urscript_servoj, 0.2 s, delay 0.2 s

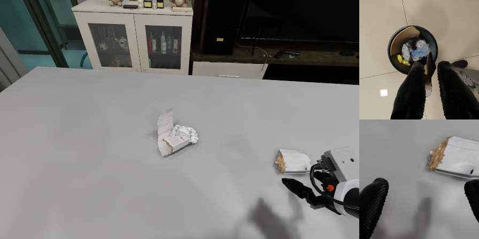R joints 13 -41 -25 -28 25 68 31, 272 -265 76, 73 19 -65, 25 -97 0, 77. L joints 56 16 58 15 -51 54 -8, -141 382 -60, 12 35 -93, 99 -15 7, 13. Camera 68 32 451, 72 0 -70, 4 -100 3
servoj([0.2246, -0.7229, -0.4331, -0.4816, 0.4415, 1.1930, 0.5469]) # right
rq_move(4) # right
servoj([0.9697, 0.2850, 1.0198, 0.2548, -0.8895, 0.9502, -0.1445]) # left
rq_move(213) # left

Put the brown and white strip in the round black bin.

rq_move(0) # right
servoj([0.9934, 0.2888, 1.0169, 0.2799, -0.8751, 0.9570, -0.1315]) # left
rq_move(255) # left
